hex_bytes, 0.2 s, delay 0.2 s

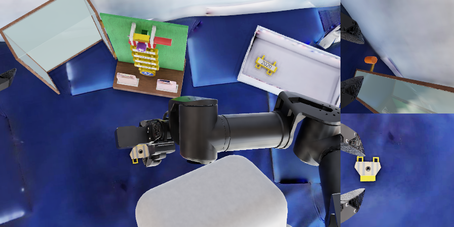R -77 1067 109, -38 92 -6, -15 0 99, 65. L -437 958 319, 49 62 61, 78 0 -63, 65. Camera 1132, 0 98 19, 100 0 0

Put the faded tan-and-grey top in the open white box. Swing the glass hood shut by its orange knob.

7C47F193B8087F98014CF80782490E7FA80F7FBA8A
